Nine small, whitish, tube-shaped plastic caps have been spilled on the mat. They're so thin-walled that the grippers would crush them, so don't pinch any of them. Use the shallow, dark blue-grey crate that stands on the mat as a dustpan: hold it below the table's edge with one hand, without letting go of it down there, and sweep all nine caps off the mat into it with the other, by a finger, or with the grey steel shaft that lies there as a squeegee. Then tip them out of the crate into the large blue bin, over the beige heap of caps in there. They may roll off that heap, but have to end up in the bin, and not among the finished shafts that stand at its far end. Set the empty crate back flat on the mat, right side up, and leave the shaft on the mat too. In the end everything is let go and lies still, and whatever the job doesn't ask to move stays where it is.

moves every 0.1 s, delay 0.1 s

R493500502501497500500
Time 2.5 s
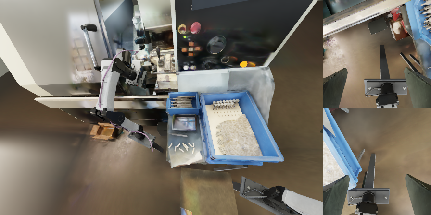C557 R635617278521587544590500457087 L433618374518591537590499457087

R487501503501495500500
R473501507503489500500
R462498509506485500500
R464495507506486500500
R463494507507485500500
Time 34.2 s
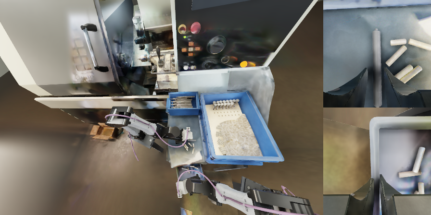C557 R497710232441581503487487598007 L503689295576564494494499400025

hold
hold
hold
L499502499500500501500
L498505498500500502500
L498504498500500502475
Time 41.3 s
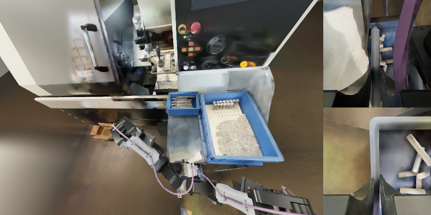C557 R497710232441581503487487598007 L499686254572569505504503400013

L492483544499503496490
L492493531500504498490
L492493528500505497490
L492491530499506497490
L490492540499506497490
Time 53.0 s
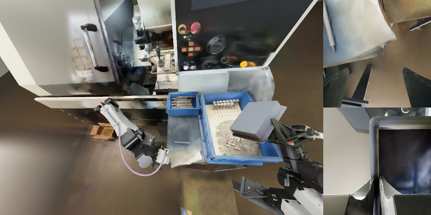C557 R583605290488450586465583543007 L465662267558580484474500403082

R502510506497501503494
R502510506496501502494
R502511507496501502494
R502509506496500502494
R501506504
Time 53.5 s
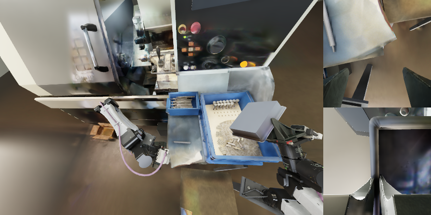C557 R584606291489452587464583542007 L465662267558580484474500403082

R500502501
hold
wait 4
R497500501500500498494
R495499501499499496494
R489497502499498492494
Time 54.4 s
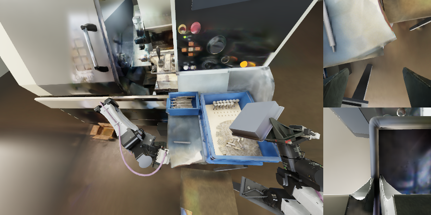C557 R584608292489454588463584540007 L465662267558580484474500403082

R484491501500497488494
R476482499503494482494
R470474498505492478494
R465472497507490474494
R462473496508489472494
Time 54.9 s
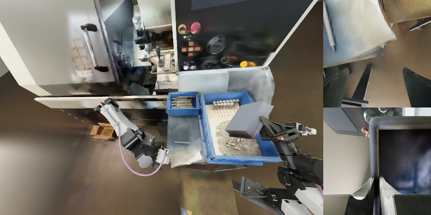C557 R578610296479465591474592529007 L465662267558580484474500403082

R461475496508489472494
R460477496508489472494
R461479497509489472494
R462480497510489472494
R463481497511489472494
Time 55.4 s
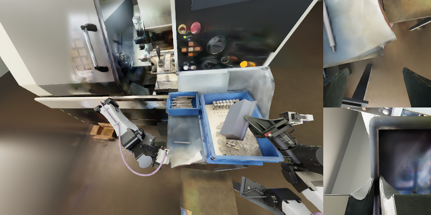C557 R563607297456477587499597525007 L465662267558580484474500403082

R463481496512488473494
R463481496513488473494
R463481496514487474494
R464481496515487475494
R465482497515487475494
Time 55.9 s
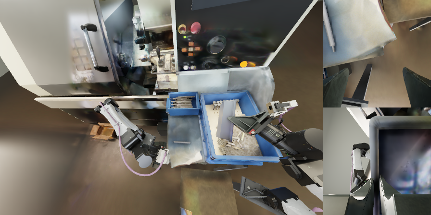C557 R547605298436493577525592529007 L465662267558580484474500403082

R465484497515487476494
R465485498516486477494
R466487499517486478494
R467489500517486478494
R467491500517485479494
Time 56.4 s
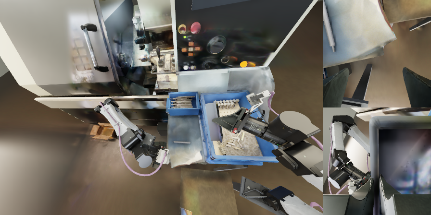C557 R532606297423510564545580541007 L465662267558580484474500403082

R468491501518485479494
R469494503518485480494
R469495504518485481494
R470498505518485482494
R470500506519484482494
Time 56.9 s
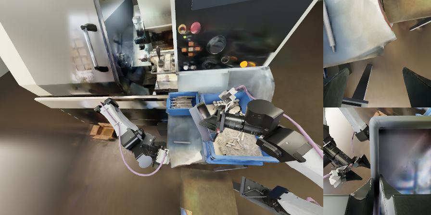C557 R515611297417529547554559560007 L465662267558580484474500403082

R471502507519484483494
R470504507519483483494
R471507507519483484494
R471509508519482484494
R473512509518482484494
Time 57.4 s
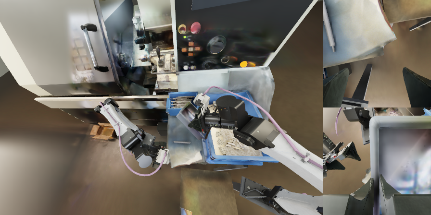C557 R504618298417543535552539576007 L465662267558580484474500403082

R474515510518482485494
R477520511518482486494
R479524511517482485494
R486514510513486490494
R488515511512486491494
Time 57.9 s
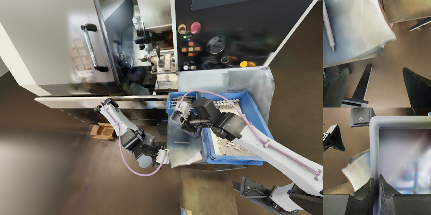C557 R494632299422558523540518590007 L465662267558580484474500403082

R489518511512486491494
R489518510511487492494
R490526509509487491494
R493529510508487490494
R493531512509487490494
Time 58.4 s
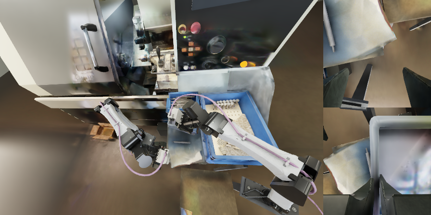C557 R491645301429568517529507595007 L465662267558580484474500403082

R494518509508489494494
R495519509507490495494
R497521509506490495494
R498531511506489493494
R497525509505491495494
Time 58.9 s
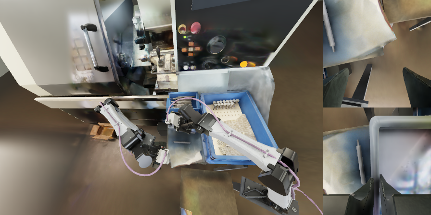C557 R491660304437576512518499598007 L465662267558580484474500403082

R499527509504492494494
R501529510504492495494
R501527509503492495494
R501531507502494496494
R502532505502495498494
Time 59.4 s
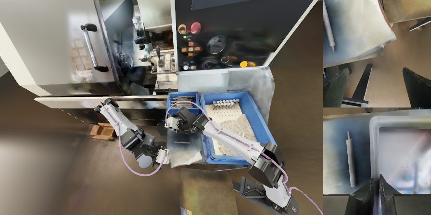C557 R491670305442581510511496599007 L465662267558580484474500403082

R502533504501496499494
R503534502500497499494
R502529501
R502523500
R501518501
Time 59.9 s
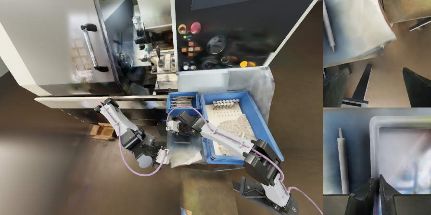C557 R491681306442581510509494599007 L465662267558580484474500404082

R500517502
R501516502
R502517501
R501513501500498499533
R501509501500498499533
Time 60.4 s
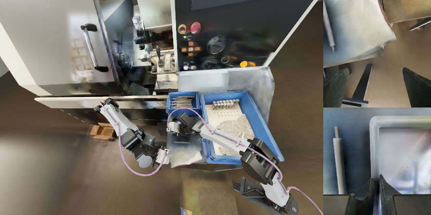C557 R491686306442581510509494599011 L465662267558580484474500404082

R501508501499498499524
R501508501
R501508501
R501507501
R500505500
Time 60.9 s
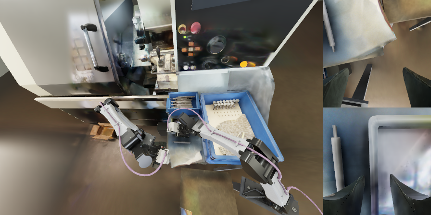C557 R492687306443582510508494599039 L465662267558580484474500404082

R499497500
R499490500
R497479501
R496469503501500503500
R494456504502500504500
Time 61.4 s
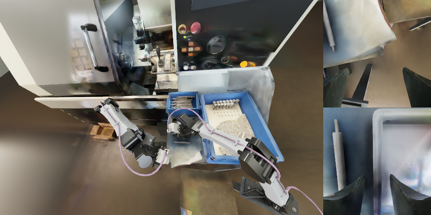C557 R493687305445584507507496600039 L465662267558580484474500404082

R495446504502500504500
R494434501503500505513
R494427498504500506513
R496427491505500507525
R497426488506500508518
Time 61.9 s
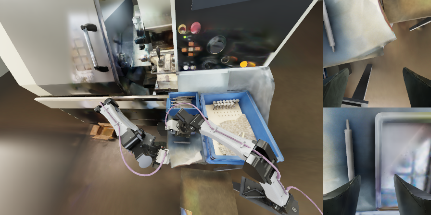C557 R494675304448585505507499600055 L465662267558580484474500404082

R497431485505500507523
R496438484505500507514
R496450488504501506513
R498459490504502505506
R498466495504502505500
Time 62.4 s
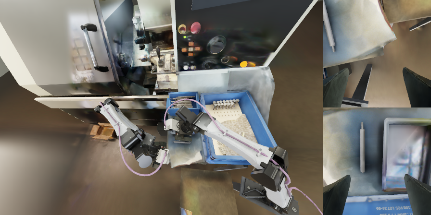C557 R494660299446584505505497600085 L465662267558580484474500404082

R499470496504502505500
R499472497503502505500
R499472497503501504500
R499473497504501504500
R498473499504501505500
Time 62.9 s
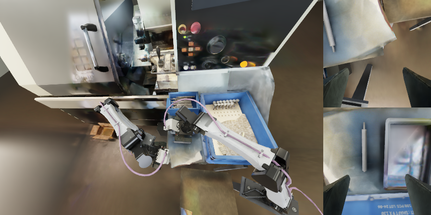C557 R494658298446584505506497600086 L465662267558580484474500404082

R498477499504501504500
R498484500502501503500
R498493500
hold
R500503500
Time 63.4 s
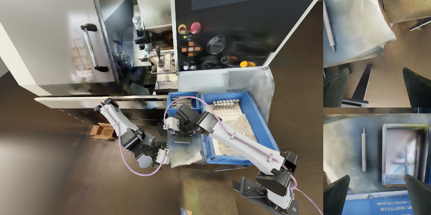C557 R493651298442581509507494600086 L465662266558580484474500404082

R500502500
R500502500
R500502500
R500503500
R500503500
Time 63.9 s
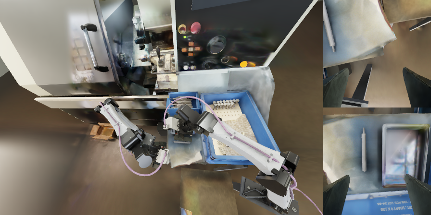C557 R493651298442581509507494600086 L465662266558580484474500404082

R501503500
R500503499
R500503500
R500503500
R500503500
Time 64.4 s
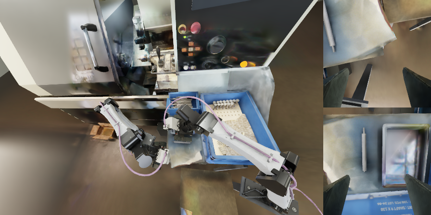C557 R493651298442581509507494600086 L465662266558580484474500404082

R500502500
R500502500
R500502500
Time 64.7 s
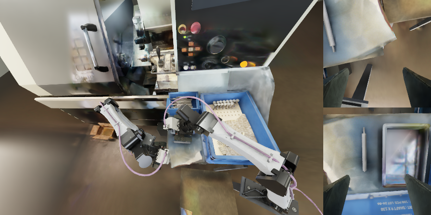C557 R493651298442581509507494600086 L465662266558580484474500404082

R500502500
R500502500
R500502500
R500502500
R500502500
done
